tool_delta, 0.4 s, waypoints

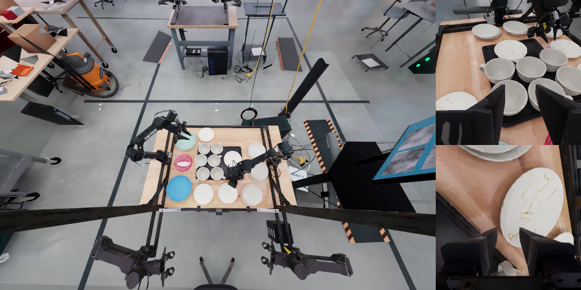R 118 1001 121, -26 86 -44, -44 -51 -74, 30. L -218 814 432, 84 47 -27, -30 -2 -95, 32. Camera 1055, 0 91 41, 100 0 0

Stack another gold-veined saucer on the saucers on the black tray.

R500492523500500501501 L500500500500500500501
